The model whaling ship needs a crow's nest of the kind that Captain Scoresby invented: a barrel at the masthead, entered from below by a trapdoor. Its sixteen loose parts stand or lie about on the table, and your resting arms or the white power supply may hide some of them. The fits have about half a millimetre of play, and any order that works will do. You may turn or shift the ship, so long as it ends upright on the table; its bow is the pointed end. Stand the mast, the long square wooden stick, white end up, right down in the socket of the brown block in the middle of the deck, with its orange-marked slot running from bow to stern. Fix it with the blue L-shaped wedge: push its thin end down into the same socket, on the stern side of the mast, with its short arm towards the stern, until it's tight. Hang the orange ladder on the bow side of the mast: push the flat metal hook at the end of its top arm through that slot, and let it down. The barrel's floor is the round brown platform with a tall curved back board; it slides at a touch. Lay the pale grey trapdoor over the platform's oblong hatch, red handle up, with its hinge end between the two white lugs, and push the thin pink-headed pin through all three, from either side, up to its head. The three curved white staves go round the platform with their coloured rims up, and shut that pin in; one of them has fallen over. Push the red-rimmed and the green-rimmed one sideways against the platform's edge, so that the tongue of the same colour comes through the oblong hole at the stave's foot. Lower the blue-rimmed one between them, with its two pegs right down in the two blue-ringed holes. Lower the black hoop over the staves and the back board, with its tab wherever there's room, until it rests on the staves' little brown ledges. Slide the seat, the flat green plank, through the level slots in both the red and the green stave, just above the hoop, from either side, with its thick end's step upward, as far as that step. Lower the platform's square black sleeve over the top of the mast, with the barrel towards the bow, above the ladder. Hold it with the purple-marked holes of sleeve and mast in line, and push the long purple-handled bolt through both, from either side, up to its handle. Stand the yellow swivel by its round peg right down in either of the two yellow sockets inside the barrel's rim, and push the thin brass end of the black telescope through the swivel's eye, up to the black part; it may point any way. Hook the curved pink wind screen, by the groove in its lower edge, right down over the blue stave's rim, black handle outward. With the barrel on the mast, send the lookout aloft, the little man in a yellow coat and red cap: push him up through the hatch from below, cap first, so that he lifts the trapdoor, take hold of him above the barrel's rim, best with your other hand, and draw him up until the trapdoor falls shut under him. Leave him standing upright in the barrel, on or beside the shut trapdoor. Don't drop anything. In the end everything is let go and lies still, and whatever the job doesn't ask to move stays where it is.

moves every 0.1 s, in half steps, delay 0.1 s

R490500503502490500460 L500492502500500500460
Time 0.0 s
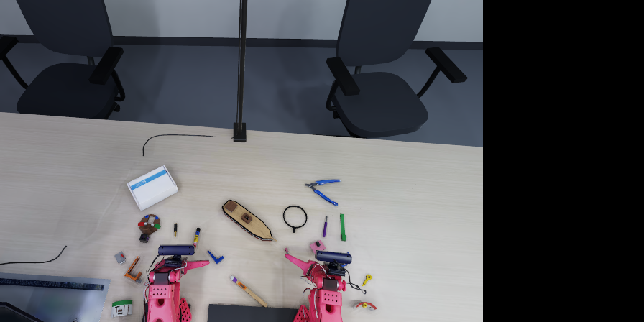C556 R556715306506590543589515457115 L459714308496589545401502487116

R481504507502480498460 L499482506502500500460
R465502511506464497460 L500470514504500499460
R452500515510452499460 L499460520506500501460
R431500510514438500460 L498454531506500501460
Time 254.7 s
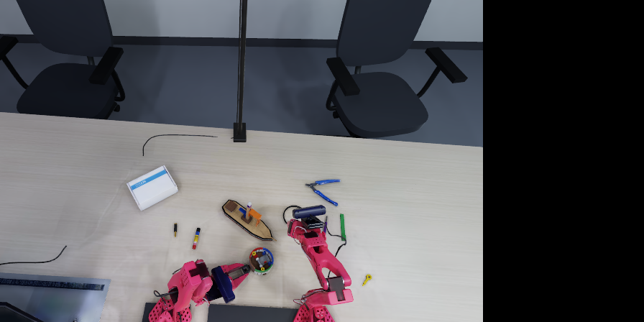C556 R543710339492580560598518489011 L507717305580543542547500412019

R506518487491498497500
R504518485490500498500
R502518486490500498500
R502516486490500498500
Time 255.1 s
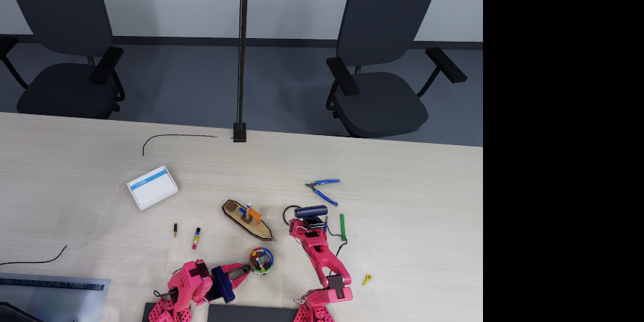C556 R543710339492580560598518489011 L507717305580543542547500412019

R502516486492500499500
R502512490494500499500
R501506494
R501504496
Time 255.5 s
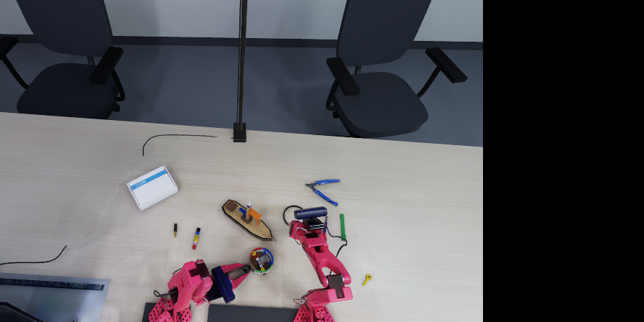C556 R543712337493581558598517489011 L507717305580543542547500412019

R502504498
hold
hold
hold
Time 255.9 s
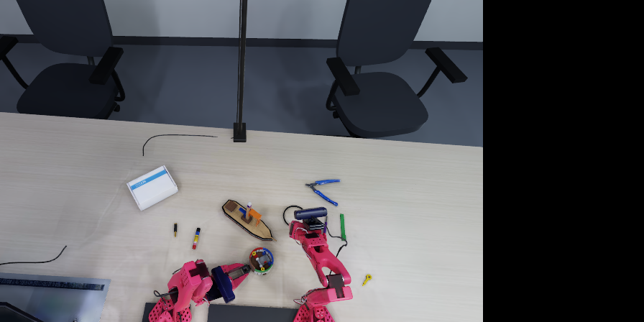C556 R543712337493582557598517488011 L507717305580543542547500412019

hold
R500500500492500499511
R500500500486500498511
R503498504473500496507
R504502501461500494500
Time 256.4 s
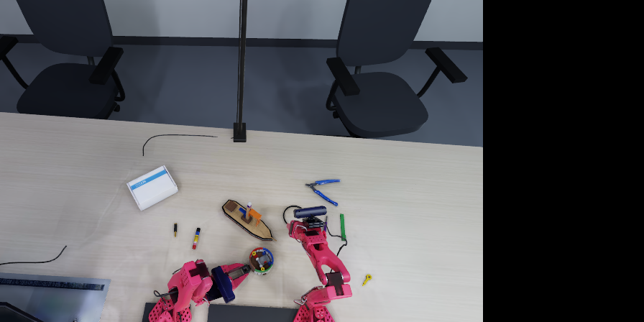C556 R544714336495591540598511486021 L507717305580543542547500412019

R504500501461500494500
R504498501459498494500
R503498504465498495500
R503496504473500496500
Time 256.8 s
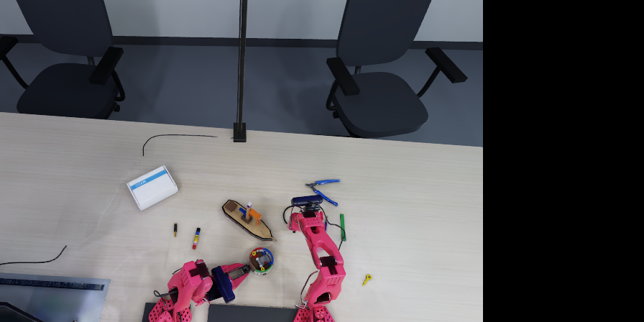C556 R545715335500599514599502484021 L507717305580543542547500412019

R502498502477500497500
R503498504484500498500
R501506504492500499500
R501514504
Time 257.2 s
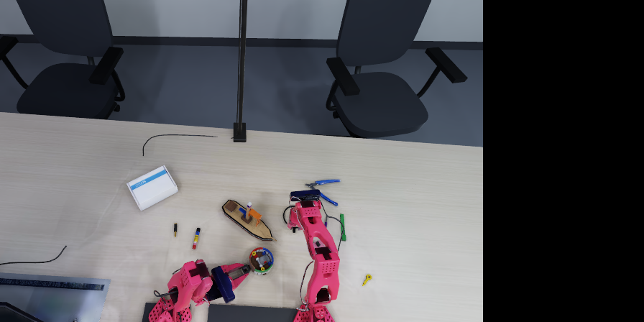C556 R545716335502600500599498484021 L507717305580543542547500412019

R500518502
R499516504
R500516500
R500512502
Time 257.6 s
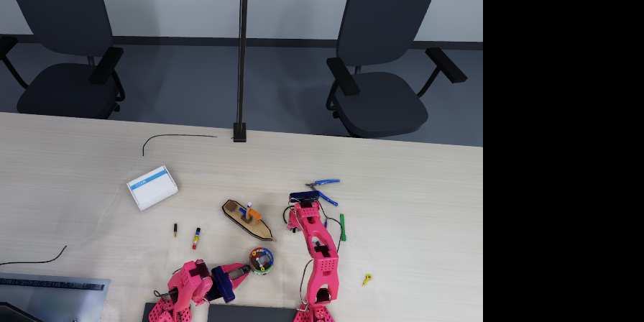C556 R545719335502600500599498484021 L507717305580543542547500412019

R494506503
R490500503
R488498504
R490500503
